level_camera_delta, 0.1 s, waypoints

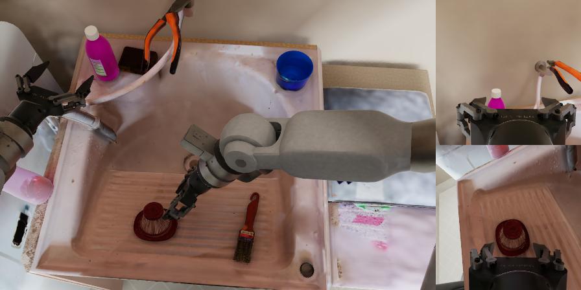R -104 854 227, -53 84 -13, 32 34 89, 71. L -300 677 465, 34 25 91, 94 -2 -35, 102. Camera 910, 0 92 40, 100 0 0

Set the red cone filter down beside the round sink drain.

R500500500500500499499
